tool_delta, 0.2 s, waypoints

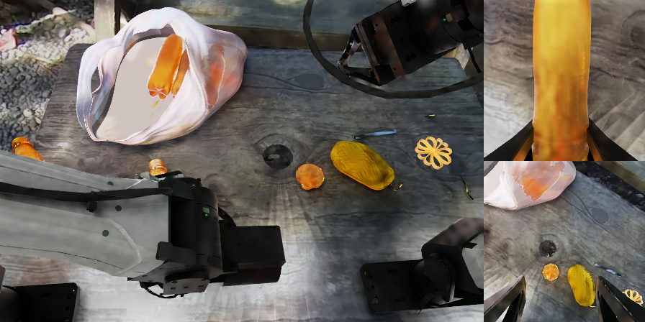R 162 283 324, -32 83 46, 83 1 56, 65. L -84 501 154, -20 90 38, 94 7 33, 37. Camera 550, 3 86 51, 100 -3 0

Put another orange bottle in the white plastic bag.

R500500500500500500501 L573478464495504520494
